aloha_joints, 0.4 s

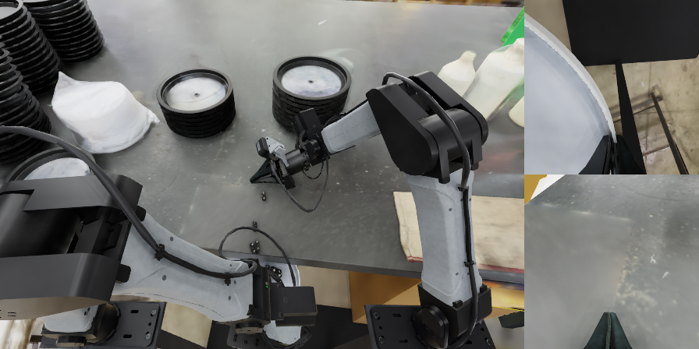R joints 26 130 72 -6 -64 -60, 329 26 26, -21 90 -39, 97 22 -2, 0. L joints -87 110 49 -31 0 12, 13 28 -50, -1 4 -100, -99 16 1, 4. Camera -68 -8 577, 60 2 -80, 2 -100 -2
[-1.519, 1.922, 0.855, -0.543, 0.001, 0.206, 0.04, 0.451, 2.260, 1.258, -0.098, -1.115, -1.042, 0.00]

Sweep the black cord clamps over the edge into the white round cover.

[-1.516, 1.879, 0.813, -0.519, -0.007, 0.202, 0.00, 0.442, 2.284, 1.244, -0.068, -1.121, -1.053, 0.00]
